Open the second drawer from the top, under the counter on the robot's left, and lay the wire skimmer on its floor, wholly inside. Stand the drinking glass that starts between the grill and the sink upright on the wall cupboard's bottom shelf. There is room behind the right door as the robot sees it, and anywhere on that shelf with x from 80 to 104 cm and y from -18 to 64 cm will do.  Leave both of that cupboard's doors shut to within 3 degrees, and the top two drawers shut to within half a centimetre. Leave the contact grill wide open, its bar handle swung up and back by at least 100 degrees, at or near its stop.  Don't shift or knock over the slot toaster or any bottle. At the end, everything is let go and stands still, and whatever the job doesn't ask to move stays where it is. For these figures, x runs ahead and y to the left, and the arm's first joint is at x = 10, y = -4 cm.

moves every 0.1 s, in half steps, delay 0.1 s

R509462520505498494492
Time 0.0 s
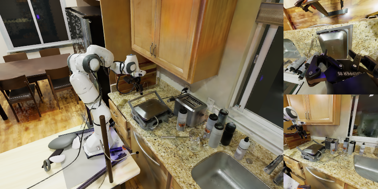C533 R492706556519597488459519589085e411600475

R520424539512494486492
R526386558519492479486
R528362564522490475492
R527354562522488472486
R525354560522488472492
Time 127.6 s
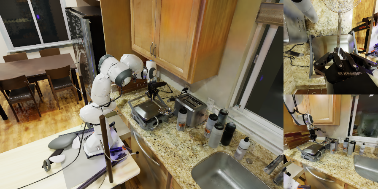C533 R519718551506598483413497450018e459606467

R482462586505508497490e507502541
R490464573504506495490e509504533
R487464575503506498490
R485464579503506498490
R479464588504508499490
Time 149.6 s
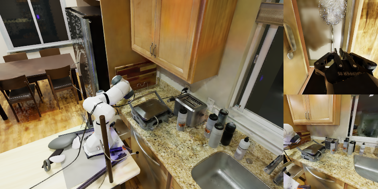C533 R394821607506600496414503448015e457682546

R499500496
R498498497
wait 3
R476498480502500499495
R452498460503500498495
R432498445507500495500
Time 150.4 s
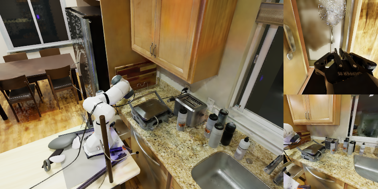C533 R392820605506600496414503449012e456681546

R443498457507498495500
R443496457507498493495
R446496458507498493495
R439494452509498491500
R453496462507498493500
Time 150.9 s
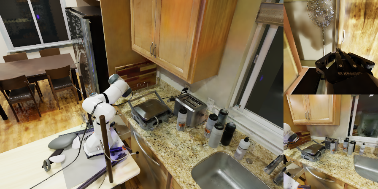C533 R380820595509600498414506449005e451679548

R453506462507498493496
R453518462507500490500
R461520466506500491500
R476546480504498492500
R490570497505498494500
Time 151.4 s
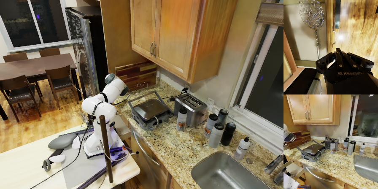C533 R371822586512599501415511449000e444679550

R501580509
R516580523505502494500
R524572534509502491500e468550503
R542556546511502485500e465532505
R556540556515502480500
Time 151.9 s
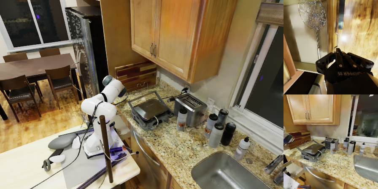C533 R375831586519598504416519449000e439683551

R542526549513500481500
R562518557514500475500
R581512563515502470500
R592510565516502467500
R604508568518502463500
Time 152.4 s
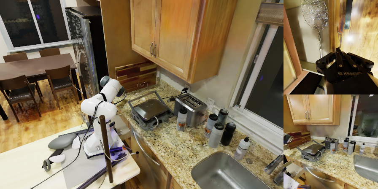C533 R383834592530595509418530451000e434684552

R611508566517502461500
R611508564517502461500
R611506561516502460500e462516502
R610506559516504460500e460522502
R606506557516504460500
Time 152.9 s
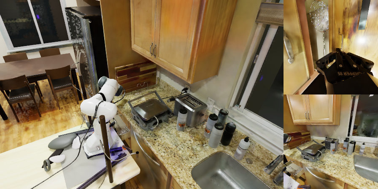C533 R401835601548586516425550456000e430684553

R605506555516504460500
R602508555514504461500
R593512549512502465500
R586518545511502470500
R575522540508502477500
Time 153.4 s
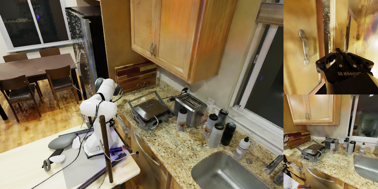C533 R417832610566572522437568463000e425685553

R561526531506502481500
R552526525504502485500
R544526520502500489500
R538526515500500490500e489536495
R534526513500498493500e489534495
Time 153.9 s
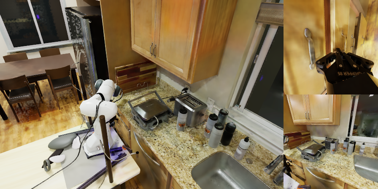C533 R427832616571566524442575467000e424688553

R531526512498498494500
R524528510
R523528508
R522530507
R521530505
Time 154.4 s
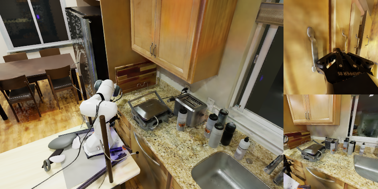C533 R430832618573564526444577468000e423688553

R521530505
R521530505
R521530505
R522530504
R522530504
R522530504
R522530504
R522530504
R499518488
R474506474
R469502470
R449480438495508496500
R436458406495514493500
R449422386495528493500
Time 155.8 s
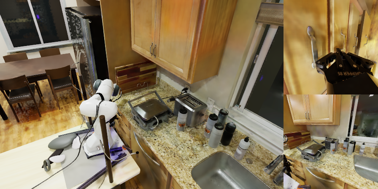C533 R426830616573564526444577469000e421686553

R470392381497538492500
R492370385498546494500
R507358392499548496500
R517354395500548500514
R523354398501548502506
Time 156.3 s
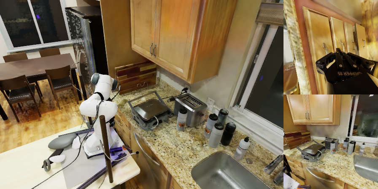C533 R421810601580560509442580486002e420671552

R536354406503548505511
R547356413505546507500
R557356425506542508513
R564356435508540511507
R572358442509538513513
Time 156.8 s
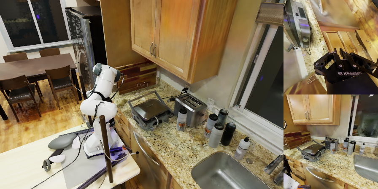C533 R428783590578561490439579509019e429648545

R573362451512536514508
R576368459514532517514
R575372464515530518508
R577374470517528520514
R579376476517524520508
